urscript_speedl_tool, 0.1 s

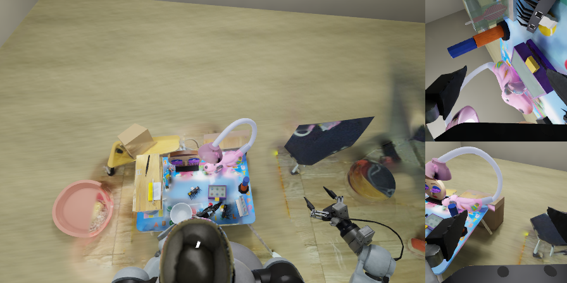R 398 977 283, -42 28 86, 90 -2 44, 92. L 2 1205 291, 67 31 67, -47 88 7, 92. Camera 1288, -1 88 47, 100 1 0

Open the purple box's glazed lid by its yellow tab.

speedl(in_tool([0.000, 0.000, 0.000, 0.00, 0.00, 0.00]), a=5) # right
rq_move(0) # right
speedl(in_tool([0.016, 0.013, 0.041, -0.04, 0.05, 0.22]), a=5) # left
rq_move(0) # left
